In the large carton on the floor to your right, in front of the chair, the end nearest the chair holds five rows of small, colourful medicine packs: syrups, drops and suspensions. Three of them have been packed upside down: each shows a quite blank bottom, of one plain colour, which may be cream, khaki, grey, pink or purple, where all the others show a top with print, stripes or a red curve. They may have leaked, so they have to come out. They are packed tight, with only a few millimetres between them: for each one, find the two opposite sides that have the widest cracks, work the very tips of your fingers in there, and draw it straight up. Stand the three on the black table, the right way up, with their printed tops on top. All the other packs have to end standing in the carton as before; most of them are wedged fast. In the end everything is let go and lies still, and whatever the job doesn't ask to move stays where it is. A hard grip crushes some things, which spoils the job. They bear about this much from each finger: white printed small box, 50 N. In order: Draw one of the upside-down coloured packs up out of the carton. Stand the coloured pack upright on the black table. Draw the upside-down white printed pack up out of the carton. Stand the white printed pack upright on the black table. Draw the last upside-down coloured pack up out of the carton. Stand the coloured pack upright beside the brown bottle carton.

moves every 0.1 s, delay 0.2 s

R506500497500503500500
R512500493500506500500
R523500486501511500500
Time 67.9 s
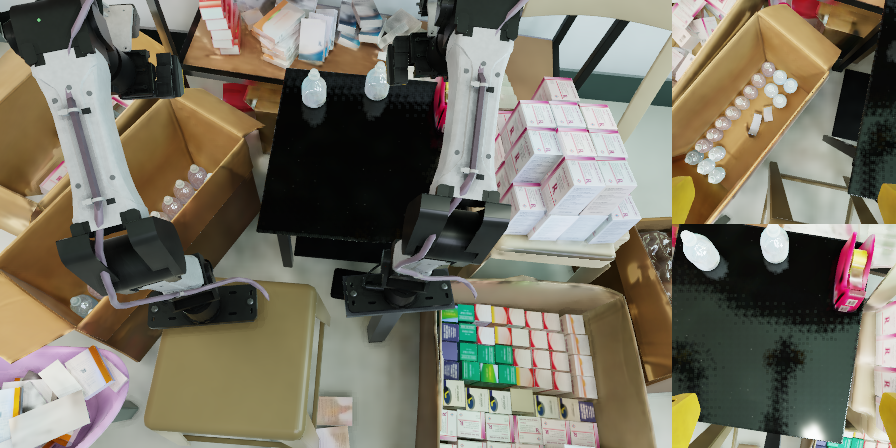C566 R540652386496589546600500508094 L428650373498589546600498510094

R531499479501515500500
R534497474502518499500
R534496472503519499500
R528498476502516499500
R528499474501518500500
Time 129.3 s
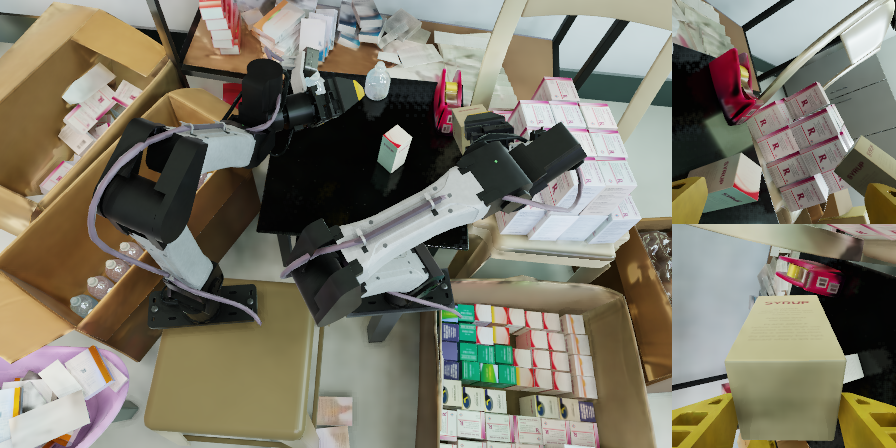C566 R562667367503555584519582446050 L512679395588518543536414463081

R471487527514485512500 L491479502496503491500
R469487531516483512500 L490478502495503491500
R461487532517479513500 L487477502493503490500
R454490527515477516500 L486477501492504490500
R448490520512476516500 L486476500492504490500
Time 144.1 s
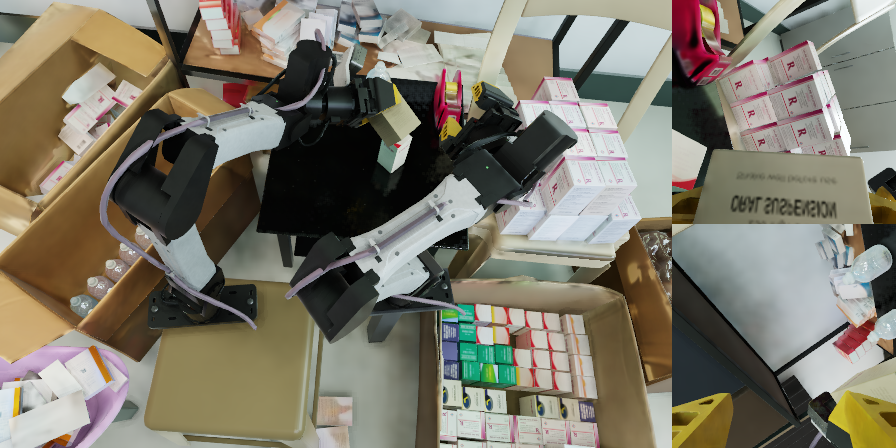C566 R556659377486531594453581466058 L530676388591531527538413469046

R511523472482519514500 L508493488521501510500
R510524471482519514500 L508492488521502510500
R512529470482519514500 L507491488521502509500
R513530469482520513500 L506491488521502509500
R518535468481520513500 L504491488520503510500
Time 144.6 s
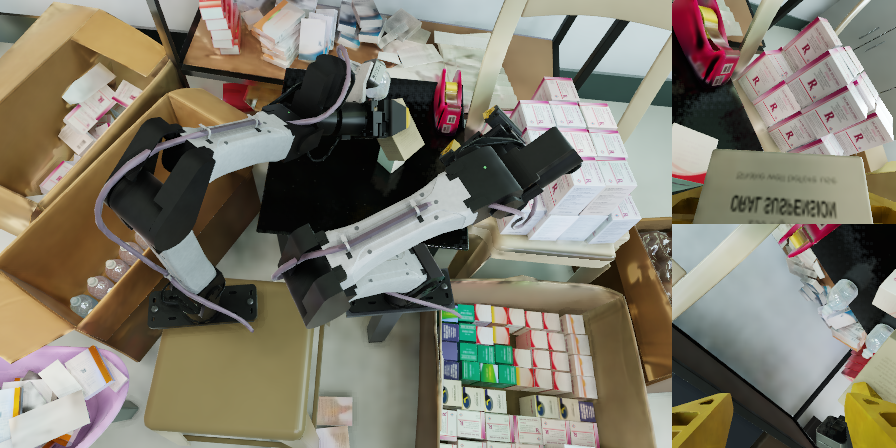C566 R560662364504551586432564465058 L534680381586540531551430449046

R522539467481520513500 L504491488520503510500
R517534476485514511500 L503488493516502506500
R516537475486512511500 L503487494515502505500
R516539472486513512500 L502489493514502506500
R515538474487513513500 L503489492513502505500
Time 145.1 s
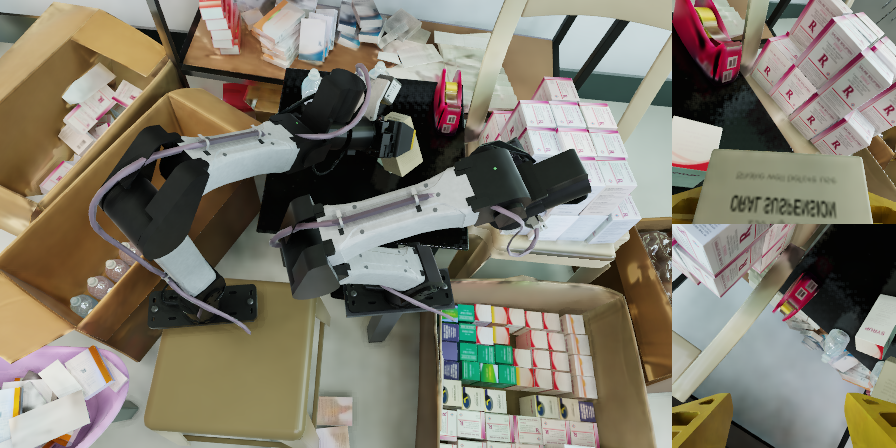C566 R567669354519566573421554472058 L535682376582547533556448436046

R513542472486513514500 L503488492514503505500
R511545469485514515500 L502489492514503505500
R508545470486513516500 L501489492513502505500
R506549468486513517500 L501489492513503505500
R504552464486514518500 L501489492514503505500
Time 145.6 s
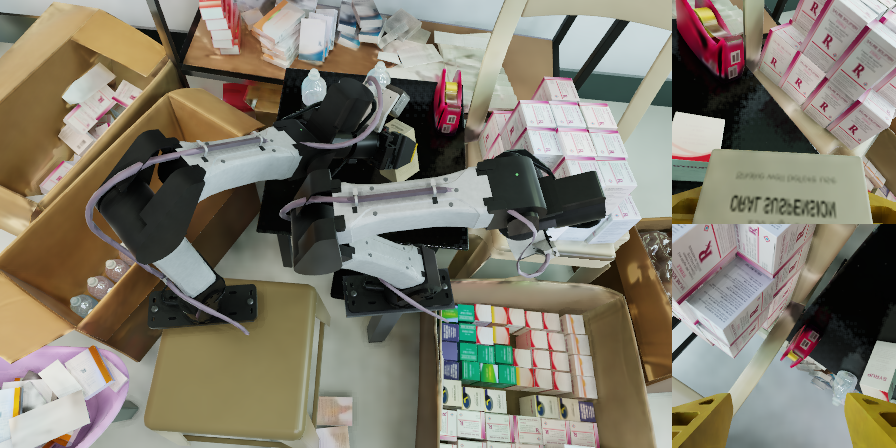C566 R576675345528575560415549478058 L536684373578552535558461429046

R501551466487514518500 L502489493513503505500
R499551465487513519500 L501490492513503505500
R498552464488513519500 L501491492513503505500
R496553464488513520500 L501491493513503505500
R494555466488512520500 L501494493513503505500
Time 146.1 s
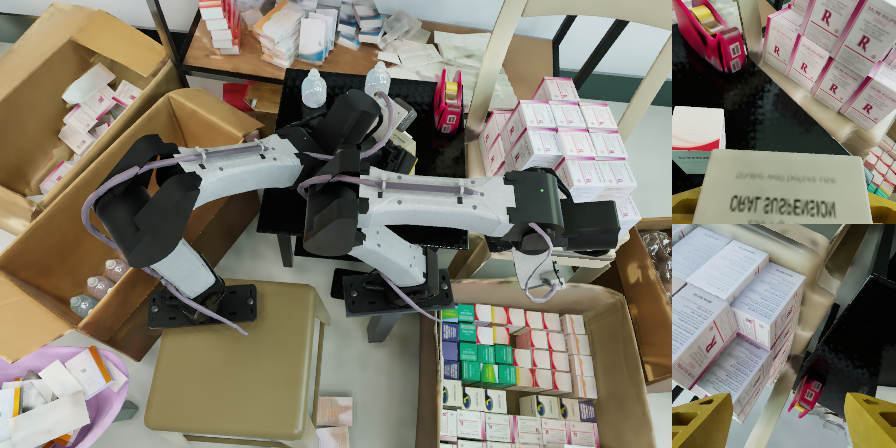C566 R583684333530585543409539486058 L535687369574556537557476422046

R494555467489511520500 L500497494512503505500
R493557466489511521500 L500499493512503505500
R487549475492509519500 L501494496510502502500
R485550478493508519500 L502497498509501500500
R487552478493508519500 L503501500508501499500
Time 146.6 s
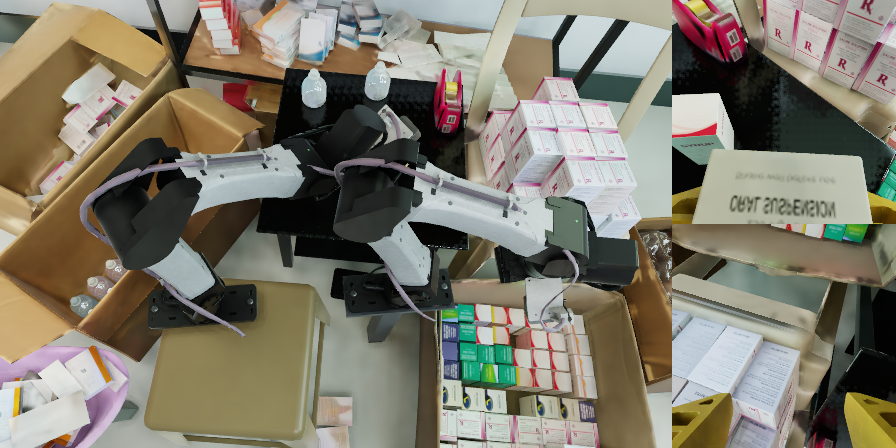C566 R590697321525593527404528494058 L534691365570560539555490417046

R488559476493509521500 L503507498507501500500
R482551482494507520500 L503506498505501500500
R479552483494507520500 L504511499504500500500
R480554483494508519500 L504515500503500499500
R479561481494509520500 L504521500
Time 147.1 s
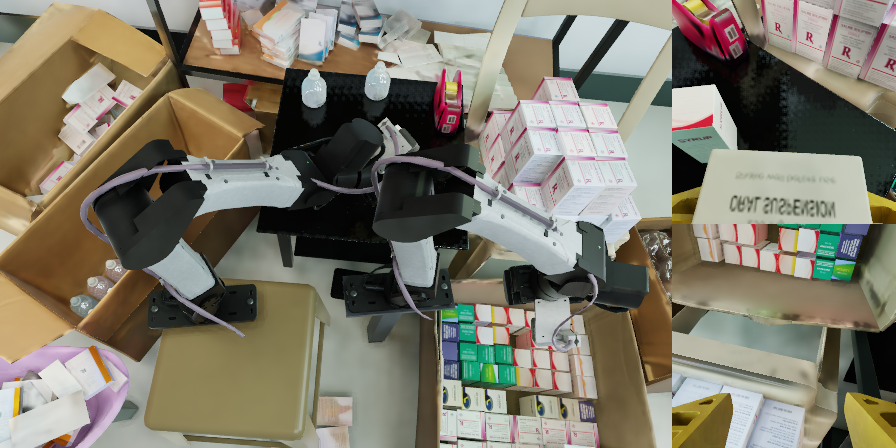C566 R596709312519597517402520498058 L534695364570559541553497415046

R473552487496508519500 L503516500
R470552488496508519500 L504512500
R470555489495508518500 L505509500
R469562488495509520500 L505510500
R463551492497508519500 L504509500
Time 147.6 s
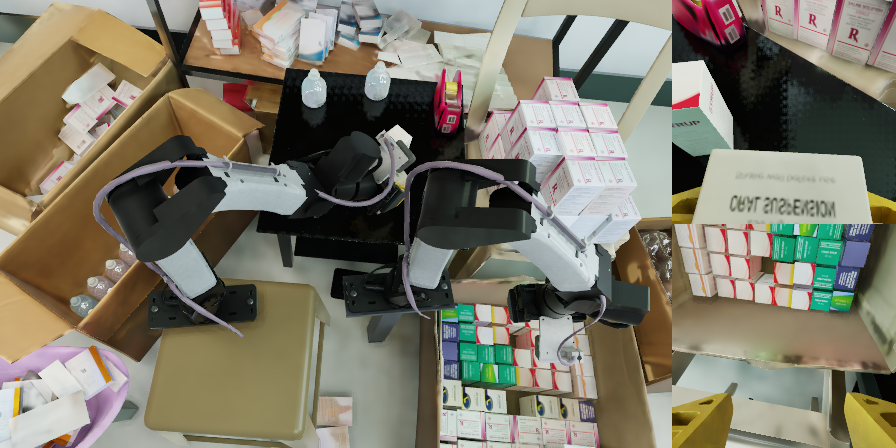C566 R601722306514599508401514500058 L534703364569559542553498415046

R461550494497508518500 L504509500
R461553494497507516500 L505509501
R459555496498507517500 L505509500
R452557499499507518500 L504512500
R453556500499507516500 L504510500
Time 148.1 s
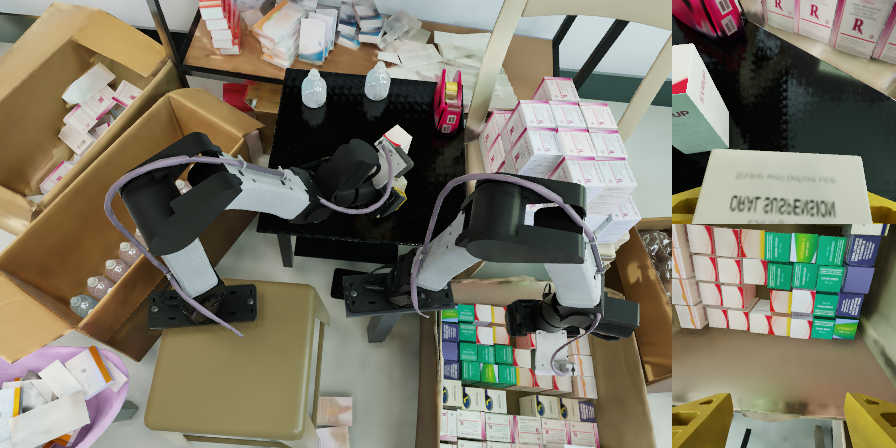C566 R603739301509600502400509502058 L534709364569558542553498415046

R451552502500507516500 L504508500
R448553503501506517500 L504504500
R449553504501506515500 L505499501
R448550505501506515500 L505496501
R444550507501505516500 L505496501
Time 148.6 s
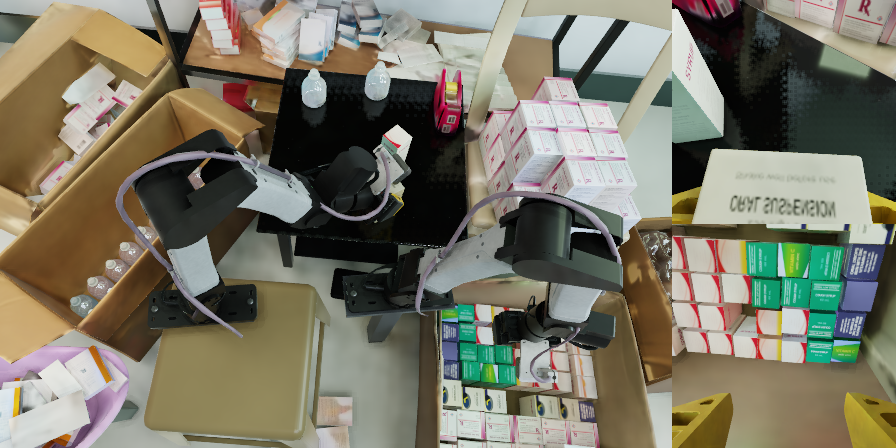C566 R603754300508600500400508504058 L533713364569559542553498415046

R445551507501505515500 L505496501
R446542506501505515500 L505496501
R444537507502505515500 L505496501
R448535506501505513500 L505496501
R447539507501504514500 L504497500
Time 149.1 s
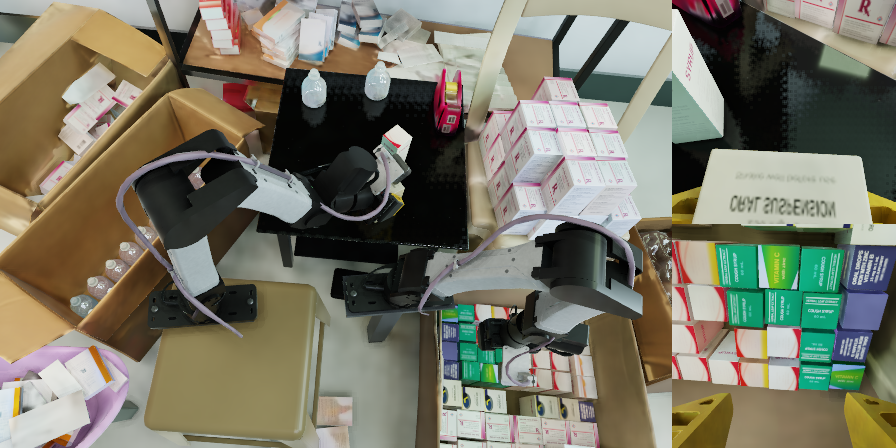C566 R600770300506600500400506505058 L533713364569559542553498415046

R445540508502504515500 L504497500
R449538506501504513500 L504498500
R454536505501504512500 L504497501
R456525506501503512500 L504498500
R455521506501503512500 L504498500
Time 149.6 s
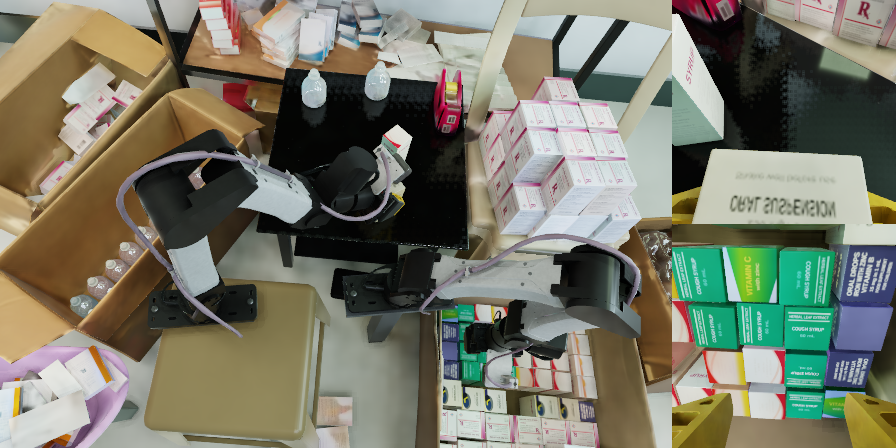C566 R596784300505600500400505506058 L534713364569558542553499415046

R457521505501503511500 L504498500
R456522506501503512500 L504498500
R453521507501503512500 L504497501
R456514507501503512500 L503498501
R456513506501503512500 L502497501
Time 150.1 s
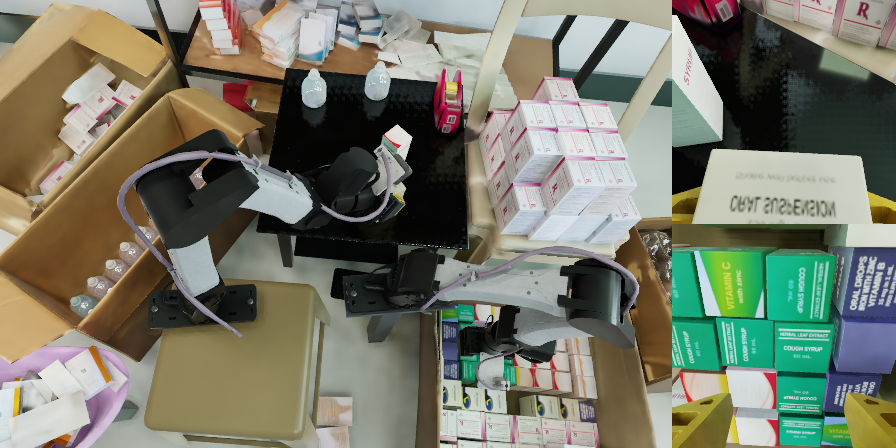C566 R594792300505600500400505506058 L534713364570558542552499415046

R457512506501503512500 L502497501
R456513506501503512500 L502497501
R455513507501503512500 L502497501
R456513506501503511500 L502497501
R455513506501503511500 L502497501
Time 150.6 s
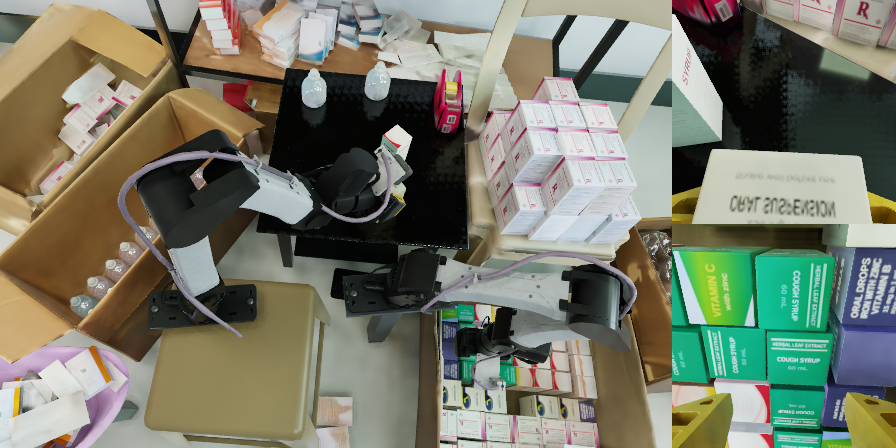C566 R594795300504600500400504506058 L534713364569558542553499415046

R455510507501503512500 L502497501
R456507507501503512500 L502498501
R458505507501503512500 L502498501
R458505507501503512500 L502498501
R457505507501503512500 L502498501
